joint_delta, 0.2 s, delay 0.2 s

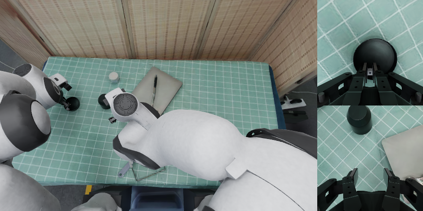R joints 35 17 9 -134 -11 168 -28, 415 169 121, 22 21 -95, 61 -80 -4, 48. L joints 13 29 13 -124 -14 152 29, 497 500 27, 0 -1 -100, -62 -79 1, 9. Camera 164 6 885, 36 0 -93, 2 -100 1

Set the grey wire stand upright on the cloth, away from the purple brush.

R488413513405541461520499 L500499500500500500500491
